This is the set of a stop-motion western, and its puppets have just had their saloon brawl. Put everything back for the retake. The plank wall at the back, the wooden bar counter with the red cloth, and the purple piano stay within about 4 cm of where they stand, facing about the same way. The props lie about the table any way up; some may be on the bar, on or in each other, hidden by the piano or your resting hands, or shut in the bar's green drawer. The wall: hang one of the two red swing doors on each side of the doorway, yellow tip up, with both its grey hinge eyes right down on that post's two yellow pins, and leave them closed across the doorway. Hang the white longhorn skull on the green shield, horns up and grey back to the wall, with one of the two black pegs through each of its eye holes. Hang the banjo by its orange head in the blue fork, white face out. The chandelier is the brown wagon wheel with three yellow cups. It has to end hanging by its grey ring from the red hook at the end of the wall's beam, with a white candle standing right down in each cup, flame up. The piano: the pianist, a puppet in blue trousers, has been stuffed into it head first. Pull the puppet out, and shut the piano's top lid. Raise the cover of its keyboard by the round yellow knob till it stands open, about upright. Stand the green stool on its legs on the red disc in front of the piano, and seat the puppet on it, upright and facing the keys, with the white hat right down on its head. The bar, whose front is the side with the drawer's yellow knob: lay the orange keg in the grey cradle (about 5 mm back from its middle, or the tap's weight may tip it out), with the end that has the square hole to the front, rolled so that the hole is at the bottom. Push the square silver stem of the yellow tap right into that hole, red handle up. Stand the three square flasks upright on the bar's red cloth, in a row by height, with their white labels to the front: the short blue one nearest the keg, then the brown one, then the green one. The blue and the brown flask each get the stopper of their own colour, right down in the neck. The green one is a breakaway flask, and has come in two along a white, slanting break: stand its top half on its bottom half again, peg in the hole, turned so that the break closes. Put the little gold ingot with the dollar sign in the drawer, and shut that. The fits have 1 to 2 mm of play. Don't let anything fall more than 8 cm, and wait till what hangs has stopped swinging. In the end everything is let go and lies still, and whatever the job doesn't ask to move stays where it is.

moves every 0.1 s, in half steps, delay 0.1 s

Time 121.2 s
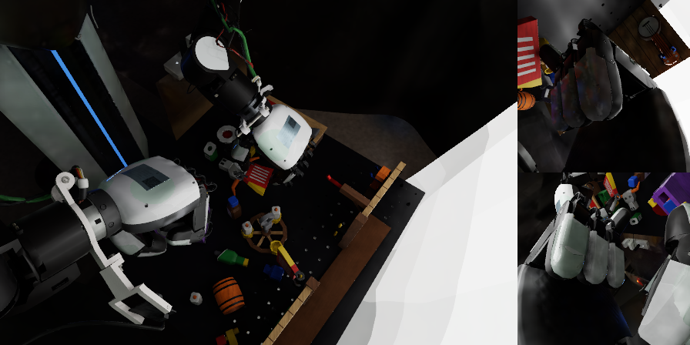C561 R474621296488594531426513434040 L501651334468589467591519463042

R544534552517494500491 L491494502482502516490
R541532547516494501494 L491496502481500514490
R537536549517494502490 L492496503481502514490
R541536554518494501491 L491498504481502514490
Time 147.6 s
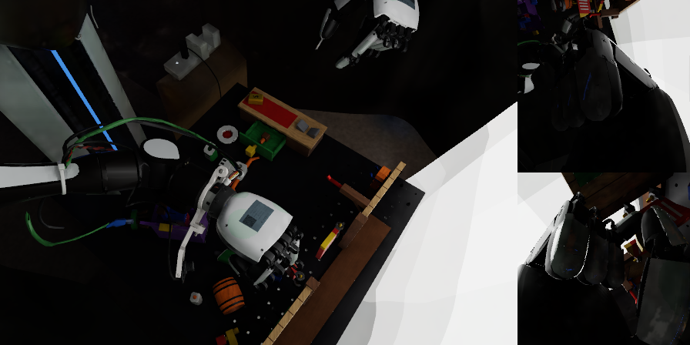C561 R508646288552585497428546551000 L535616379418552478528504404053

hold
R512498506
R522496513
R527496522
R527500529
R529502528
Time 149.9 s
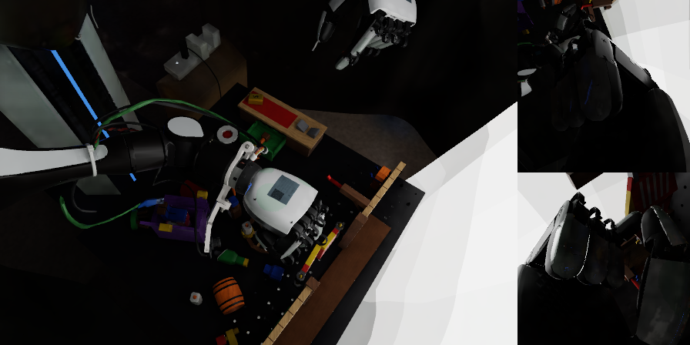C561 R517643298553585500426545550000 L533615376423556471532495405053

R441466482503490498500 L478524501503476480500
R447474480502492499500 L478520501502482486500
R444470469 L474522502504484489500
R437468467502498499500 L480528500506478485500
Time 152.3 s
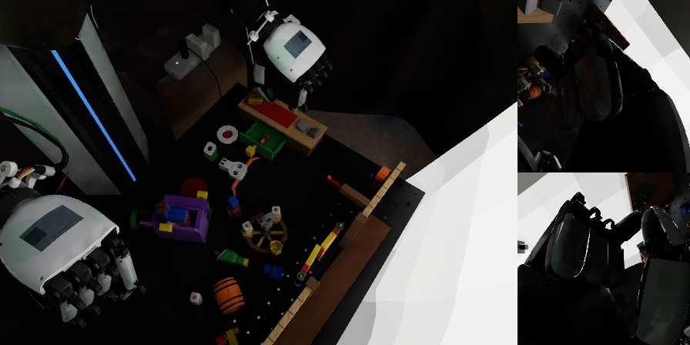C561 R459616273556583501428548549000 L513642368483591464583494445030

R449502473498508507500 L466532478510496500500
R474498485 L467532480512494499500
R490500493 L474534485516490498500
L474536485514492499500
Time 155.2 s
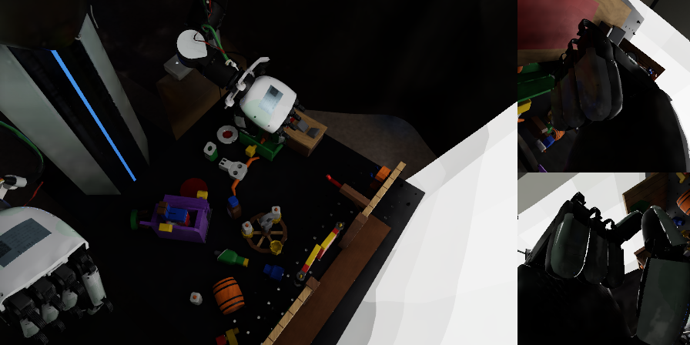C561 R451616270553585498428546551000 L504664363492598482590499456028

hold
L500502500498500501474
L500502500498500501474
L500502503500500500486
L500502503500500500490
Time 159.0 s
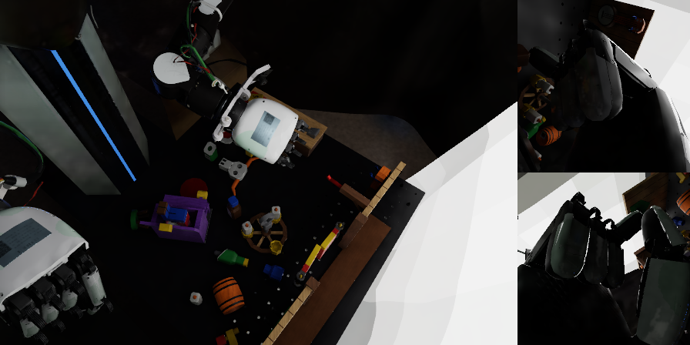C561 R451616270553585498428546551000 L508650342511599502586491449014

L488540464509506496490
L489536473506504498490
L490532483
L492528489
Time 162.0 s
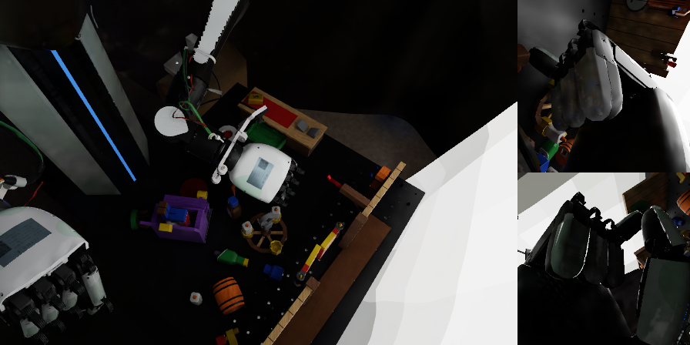C561 R451616270553585498428546551000 L507665335514599508585492447014

L497504500
L497504500
L497504500
L497504500
L497504500
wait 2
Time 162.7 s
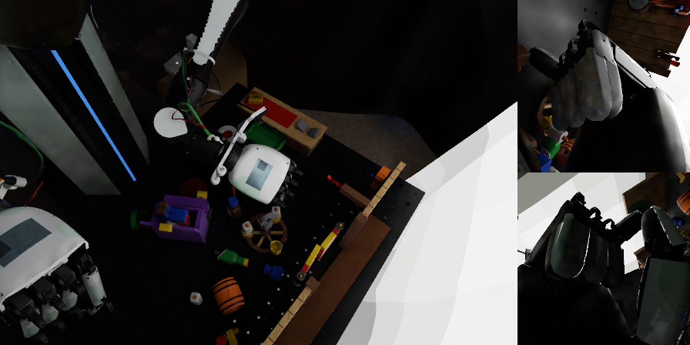C561 R451616270553585498428546551000 L507666335514599508585492447014

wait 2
L501500502500500500514
L500500500500500500514
L500500500500500500511
L501500502500500500506
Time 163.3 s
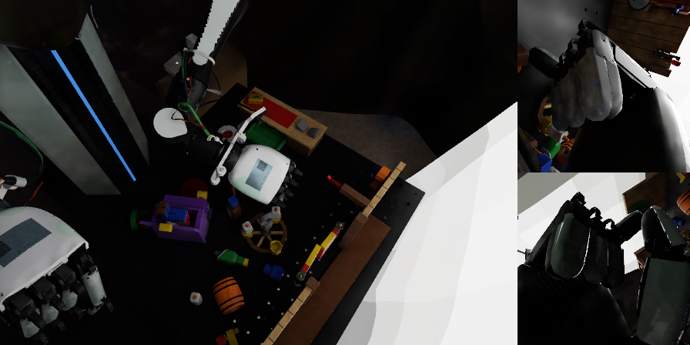C561 R451616270553585498428546551000 L507666335514599508585492447016

L500500500500500500505
L501500502500500500505
L501500502500500500505
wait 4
L502484516
L504468532
L510446540496504501500
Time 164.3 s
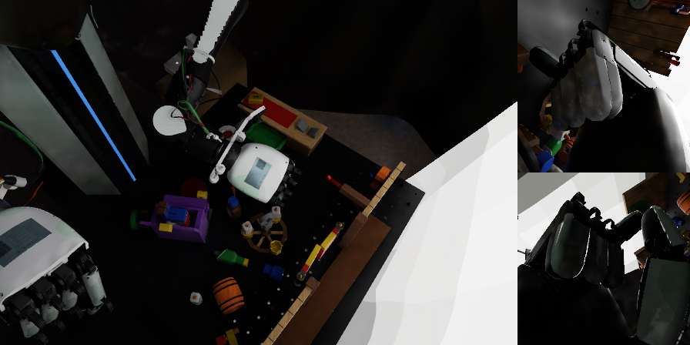C561 R451616270553585498428546551000 L506665336513599508584493446018

L519428541490510503500
L536432541489520508500
L549444545491526512500
L559462551495528514505
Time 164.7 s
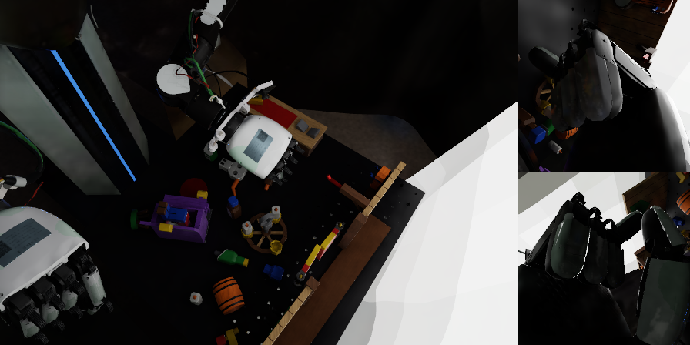C561 R451616270553585498428546551000 L507655341509600502577494437018

L561474557495528514505
L549484558496528515506
L543488563500528513505
L533490563500530513506
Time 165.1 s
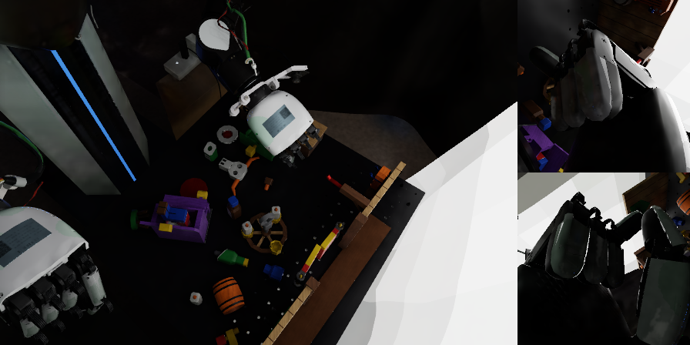C561 R451616270553585498428546551000 L514651350496600498559501419020

L524490562497530512505
L517488565497530512506
L509488568498530511505
L501484567497530512506
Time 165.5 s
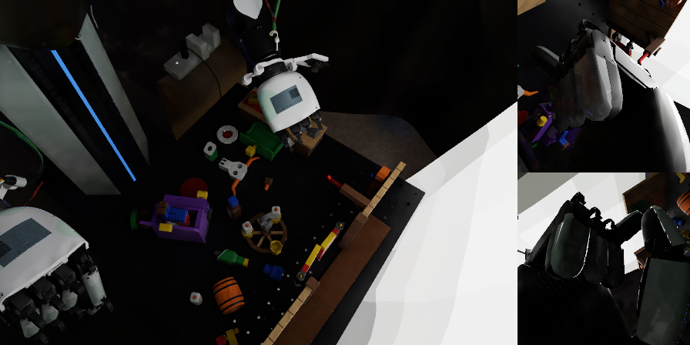C561 R451616270553585498428546551000 L514650357487599498540503408022

L493482568497530512505
L488480567496530511506
L485480569497530510505
L480482563497528510505
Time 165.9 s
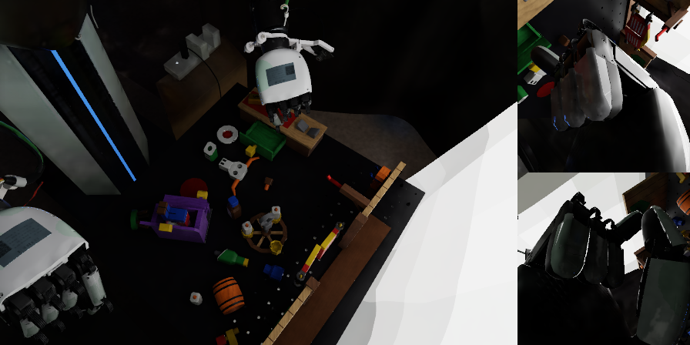C561 R451616270553585498428546551000 L510648368478597500517504401023

L483486553497522510505
L488488544498518507505
L496492531500510503505
L495500524502508503500
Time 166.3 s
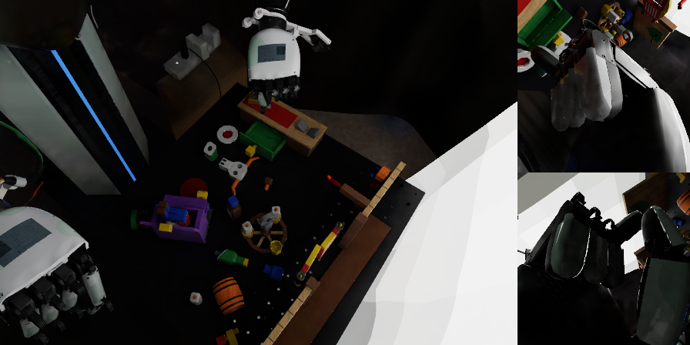C561 R451616270553585498428546551000 L505645376471596502501502400024

L492504519504508505500
L490506517504508505500
L492506513502508503500
L494506512501508502500
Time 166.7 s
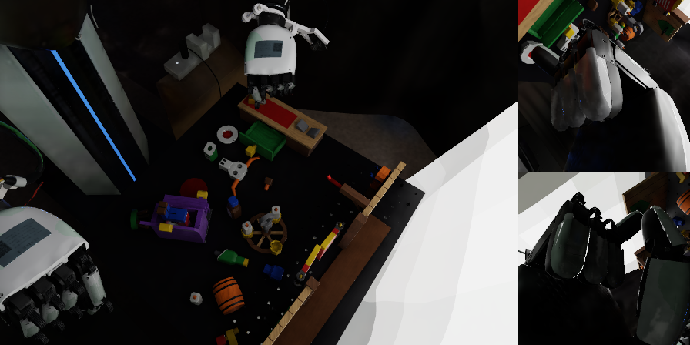C561 R451616270553585498428546551000 L503646379469595505495504400025

L494504512501508502500
L492504513502506503500
L497504510
L502502506
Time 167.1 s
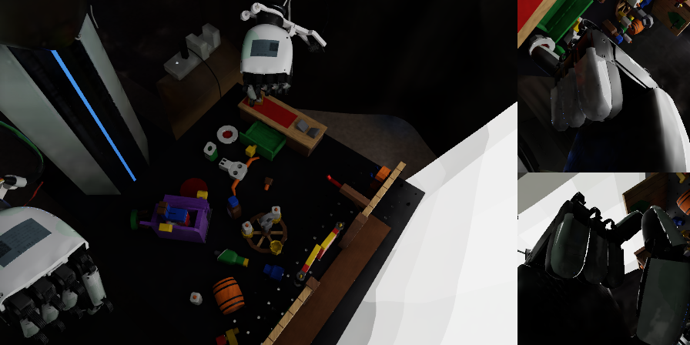C561 R451616270553585498428546551000 L501647381467594508490505401025

hold
hold
hold
L498510504
L495520506501500502500
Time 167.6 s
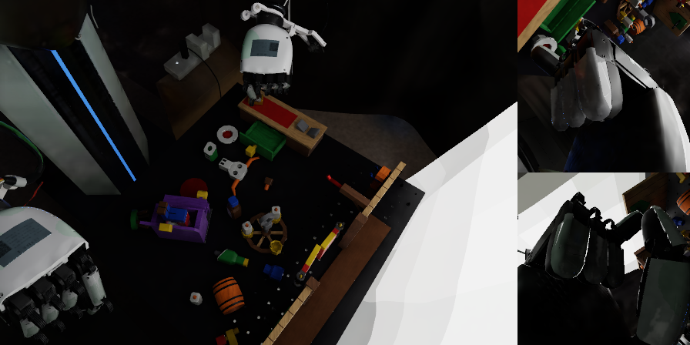C561 R451616270553585498428546551000 L501647381467594507490504401025

L489522508
L491522504
L493520500
L494520502
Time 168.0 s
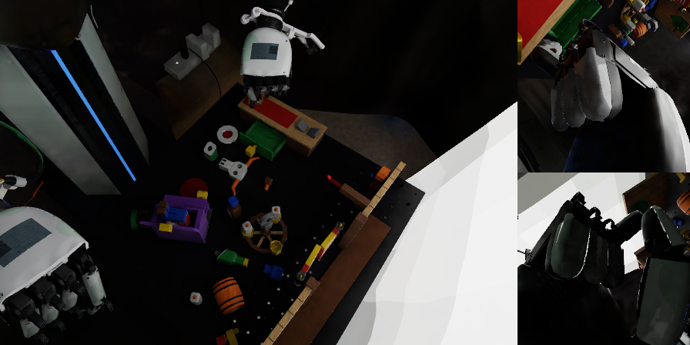C561 R451616270553585498428546551000 L501650382467594508491505401025

L494520502
L494514502
L493514500
L494516499
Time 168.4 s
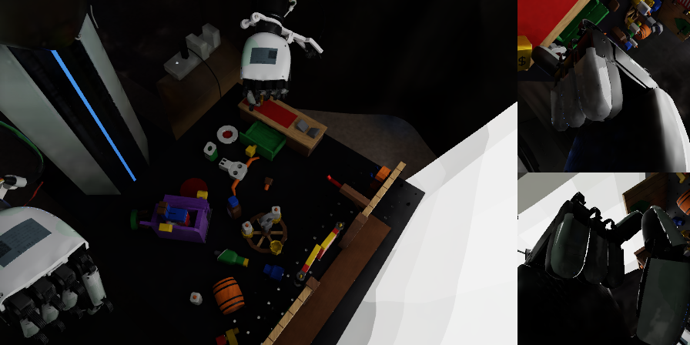C561 R451616270553585498428546551000 L501653383467594508491505401025

L494514499
L494508499
L496504498
hold
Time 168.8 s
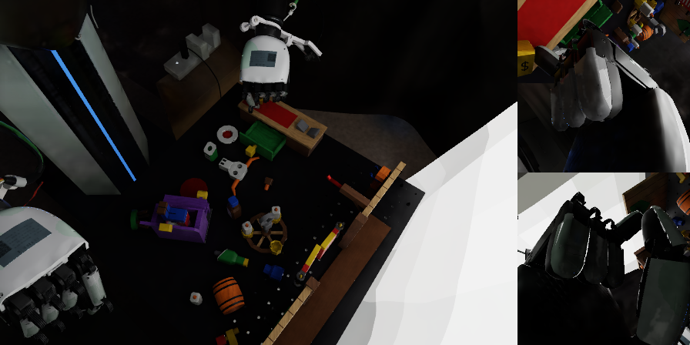C561 R451616270553585498428546551000 L500655383467594508490505401025

L496502498
hold
L496502498
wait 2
L497502500500500500473
L499502498500500500473
L497502500501500502485
L497500500500500500487
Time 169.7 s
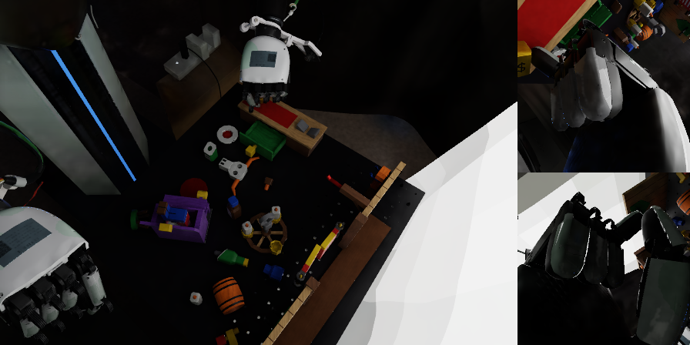C561 R451616270553585498428546551000 L500655383467594508491505401017

L500500500500500500487
L498502501500500500487
hold
hold
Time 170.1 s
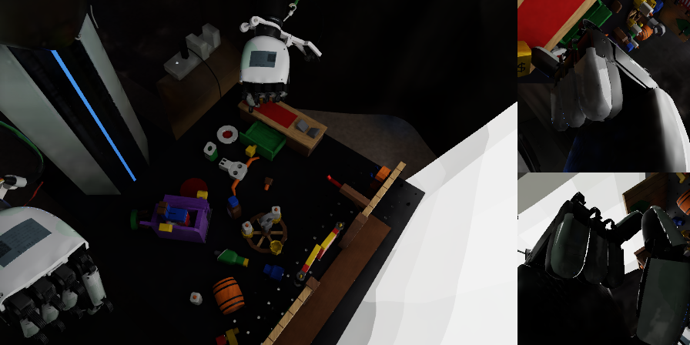C561 R451616270553585498428546551000 L500655383467594507491505401017

hold
hold
L500490500
L500482500
L503470498
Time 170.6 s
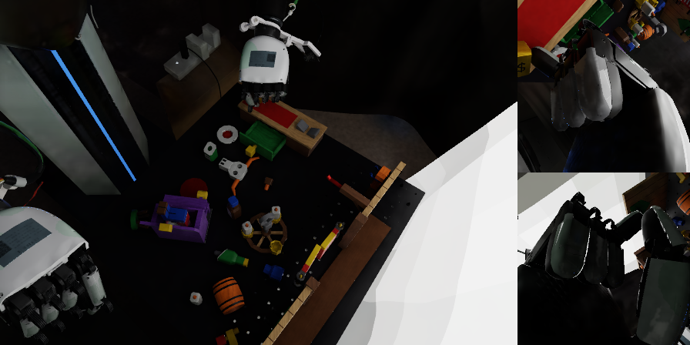C561 R451616270553585498428546551000 L500655383466594509490506401017

L506462495
L511470494496496498490
L511482494495496496490
L507492500
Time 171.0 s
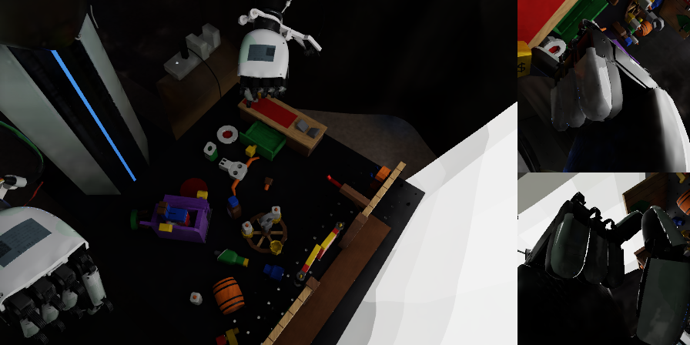C561 R451616270553585498428546551000 L500650383466594509490506401017

L503496500
hold
L502496499
L500496500
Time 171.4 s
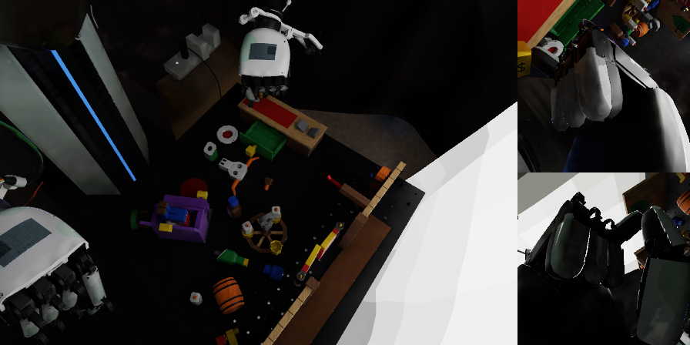C561 R451616270553585498428546551000 L500650383467594508491505401017

L502496499
L503496500
L503496500
L503496500
L503496500
L503496500
L506484491500484500490
L506472481500470497490
L507472470499462498490
L506480468500462500490
L506490468500462500490
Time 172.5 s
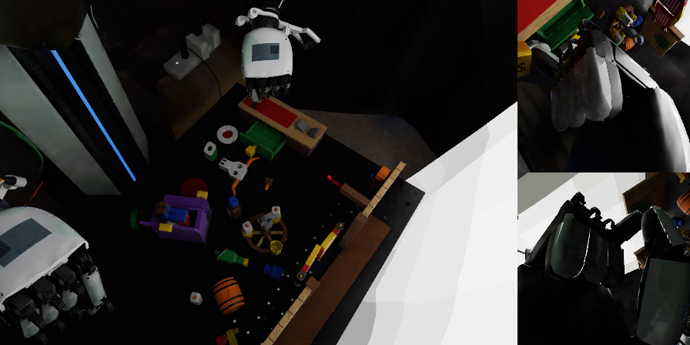C561 R451616270553585498428546551000 L500647379464593503514509401017

L506492465499462498490
L499498466500462503490
L498500464498462501490
L499502463497464500490
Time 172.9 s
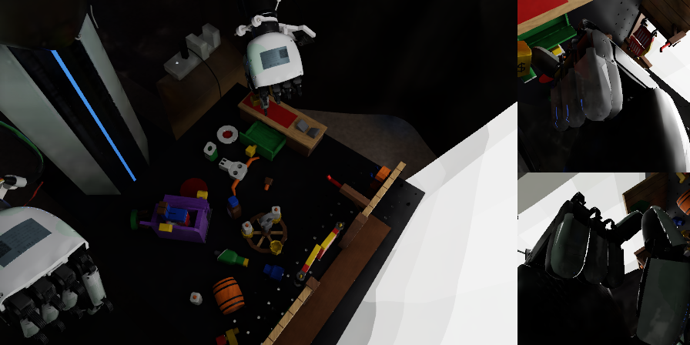C561 R451616270553585498428546551000 L502647374463593494541510409017

L499502463496466498490
L497506462496464501490
L497508462494464499490
L495512461493464498490
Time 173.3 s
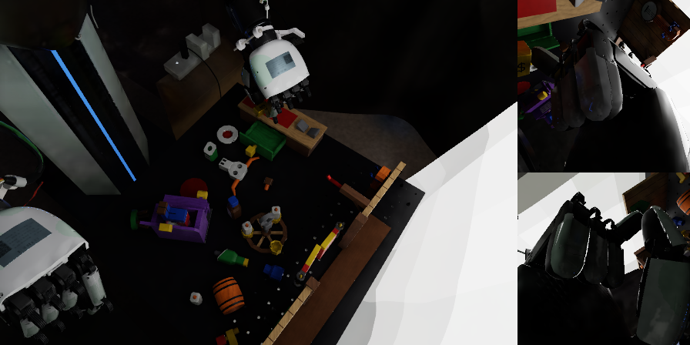C561 R451616270553585498428546551000 L504648369467593482564508424017

L495514464493470498490
L491512474496482498490
L491514482497490500490
L496514485497490500490
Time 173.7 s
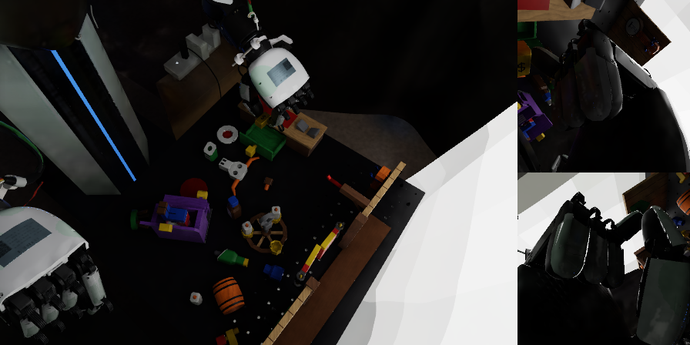C561 R451616270553585498428546551000 L504650364472593474575504434017

L499514488499490498490
L502514489499490498490
L500514487499490498490
L500514487499490498490
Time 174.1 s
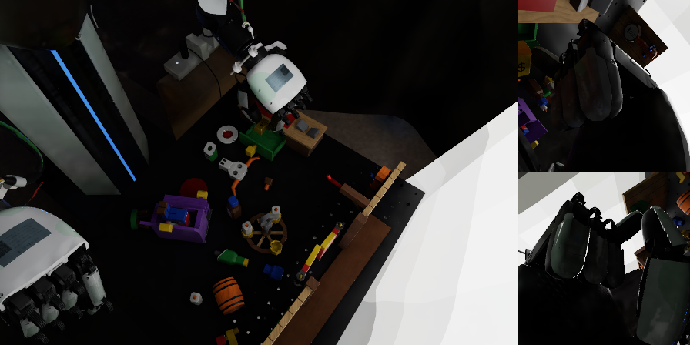C561 R451616270553585498428546551000 L504653363475593472580503440017

L500508490499494498490
L500504493
L502500496
hold
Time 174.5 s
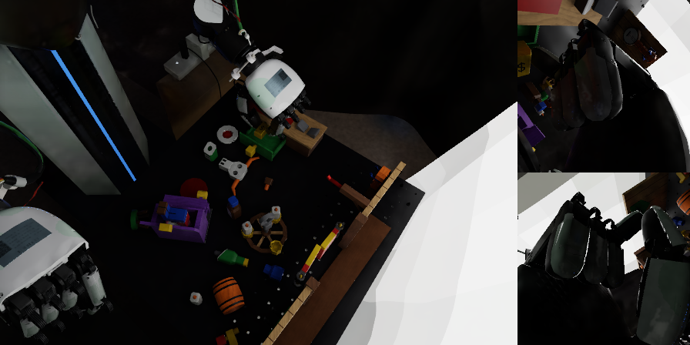C561 R451616270553585498428546551000 L503654361477593471581502442017

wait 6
L497512500498502501490
L496524498500504503490
L495524504
L496524501501504502490
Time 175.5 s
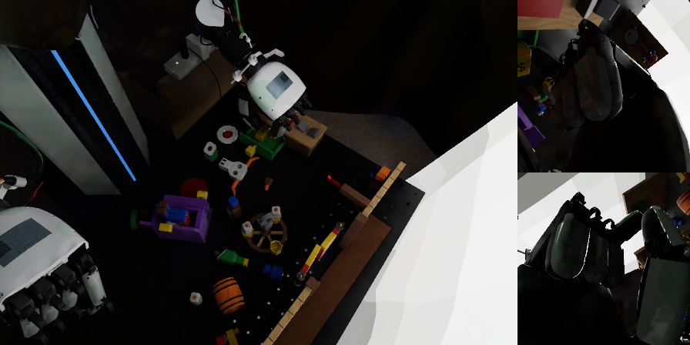C561 R451616270553585498428546551000 L504656361476592470581502442017

L496522498
L497522502
L497514502
L498514501
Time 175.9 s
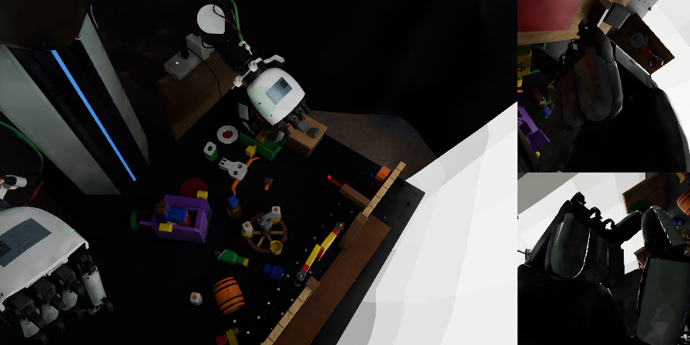C561 R451616270553585498428546551000 L504659361475592470580502441017

L500516500
L498514501
L498512501
L497512500
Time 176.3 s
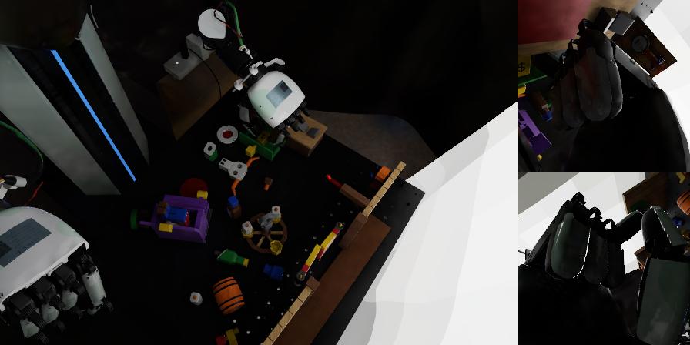C561 R451616270553585498428546551000 L504662361475592470580502441017

L498508501
L497506500
hold
hold
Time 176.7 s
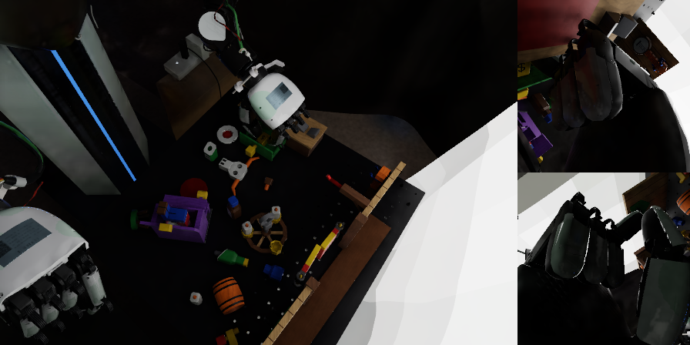C561 R451616270553585498428546551000 L504663361475592470580502440017

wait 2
L498500501500500500517
L498500501500500500517
L498500501500500500513
L500500500500500500508
L500500500500500500506
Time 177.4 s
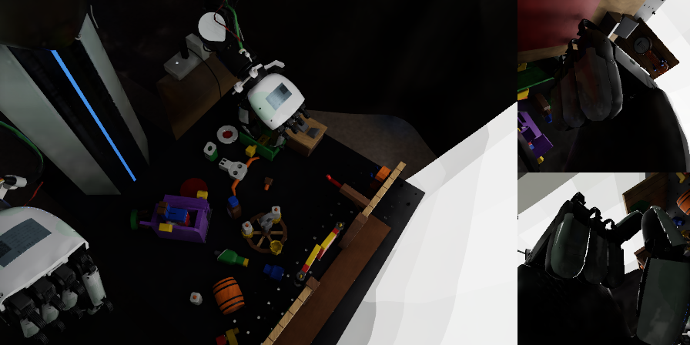C561 R451616270553585498428546551000 L504663361475592470580502440022

L500500500500500500505
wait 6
L498482501
L496462501501502502500
L499432496503500500500
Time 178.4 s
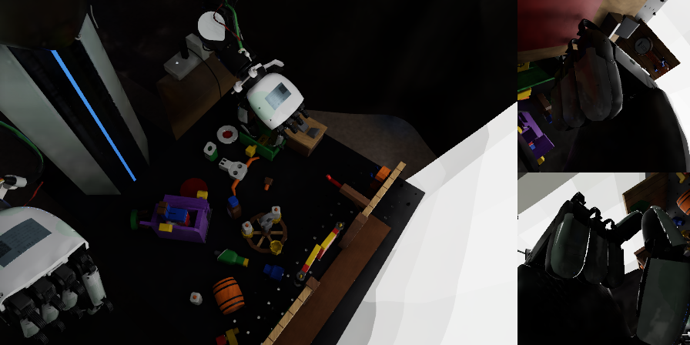C561 R451616270553585498428546551000 L503662362474593472580504440024

L506412491505496496500
L501424469512492493495
L494446449520490493495
L480478430524492495488
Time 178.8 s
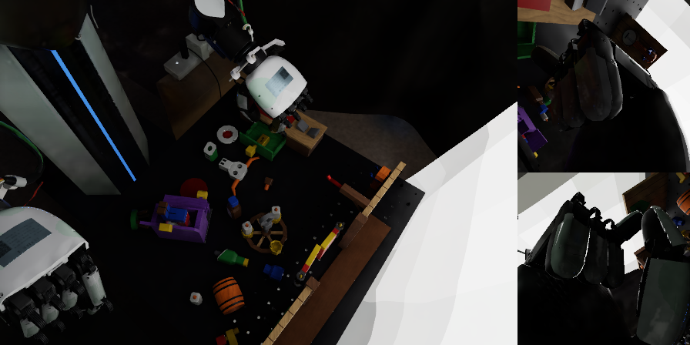C561 R451616270553585498428546551000 L504650362479596482582508444024

L470498417525494494490
L470520420528494494488
L469530426529496495492
L473522448520500497500
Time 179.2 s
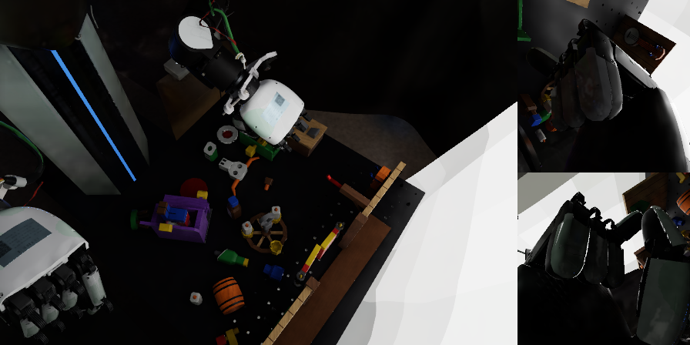C561 R451616270553585498428546551000 L502651352484599500587514452010

L482524466515500496495
L492530483515498496500
L498532491516496498500
L500526497510498500500
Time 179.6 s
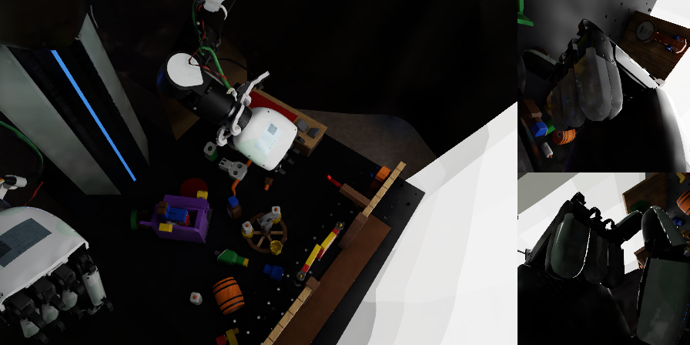C561 R451616270553585498428546551000 L501655346486598511588517456000

L500518500
L504514505502500499500
L506514508
L506514508
